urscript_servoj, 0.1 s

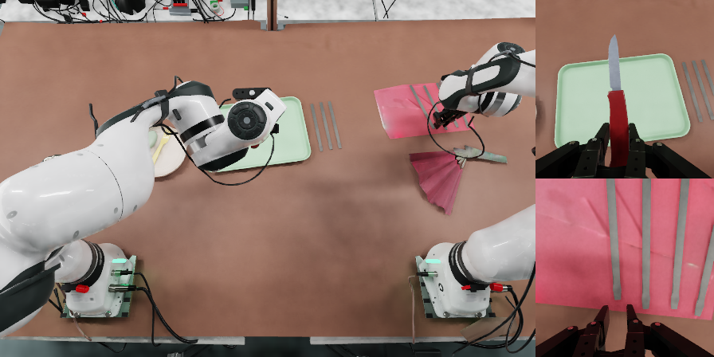R joints 4 17 -11 -140 9 156 -29, 481 -586 47, 0 0 -100, 27 -96 0, 25. L joints -136 23 77 -130 2 148 -64, 362 56 220, 46 0 -89, 1 -100 0, 27. Camera -97 12 1028, 36 1 -93, 0 -100 -1
servoj([0.0715, 0.2920, -0.1854, -2.4401, 0.1492, 2.7194, -0.5099]) # right
rq_move(185) # right
servoj([-2.3687, 0.4050, 1.3522, -2.2672, 0.0339, 2.5914, -1.1239]) # left
rq_move(178) # left

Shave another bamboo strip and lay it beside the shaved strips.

servoj([0.0717, 0.2884, -0.1828, -2.4337, 0.1502, 2.7111, -0.5094]) # right
rq_move(255) # left
